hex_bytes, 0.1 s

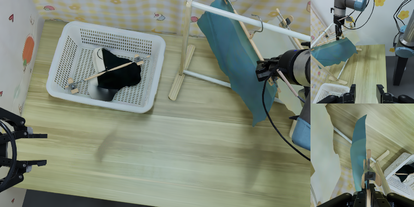R 268 884 371, -26 87 41, -90 -7 -42, 8. L -202 659 119, 65 75 15, 1 20 -98, 39. Camera 1255, 0 96 29, 100 0 0

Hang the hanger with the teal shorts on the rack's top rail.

800800800800800800FFF8008008008008008008A8
